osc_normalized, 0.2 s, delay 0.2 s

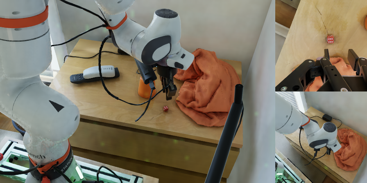R 405 -250 84, 3 -7 -100, 85 52 -2, 39. Camera -369 -380 876, 67 22 -71, 30 -95 0

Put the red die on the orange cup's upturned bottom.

[0.009, 0.004, 0.001, 0.000, -0.006, -0.004, 0.11]
